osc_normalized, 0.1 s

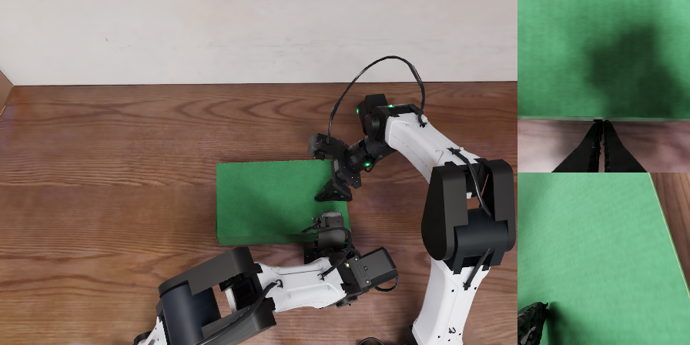R 379 -94 92, -8 65 -75, 98 -9 -19, 93. L 246 -93 41, 69 2 -72, 4 -100 1, 0. Camera -13 41 818, 50 1 -87, 0 -100 -1

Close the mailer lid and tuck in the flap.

[-0.001, -0.001, -0.008, 0.003, -0.029, 0.014, -1.00, 0.000, 0.000, 0.000, 0.000, 0.000, 0.000, 1.00]
